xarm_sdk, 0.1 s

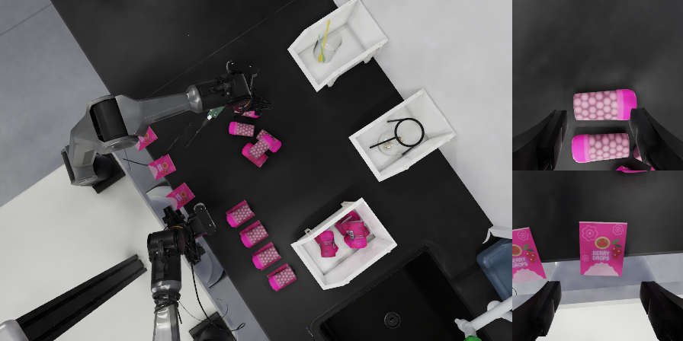R 121 -6 55, -1 0 -100, -6 -100 0, 71. L 451 200 55, 12 8 -99, 70 -71 3, 55. Camera 336 -26 935, 4 6 -100, 82 -57 0
right.set_servo_cartesian([121.0, -5.5, 55.2, 179.9, 0.5, -3.6])
right.set_gripper_position(611)
left.set_servo_cartesian([450.9, 200.1, 55.0, 178.4, -7.8, 44.8])
left.set_gripper_position(470)

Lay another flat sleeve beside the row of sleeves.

right.set_servo_cartesian([119.0, -7.9, 56.4, 179.9, 0.6, -3.5])
right.set_gripper_position(616)
left.set_servo_cartesian([451.2, 193.5, 59.1, 176.8, -6.9, 45.9])
left.set_gripper_position(480)
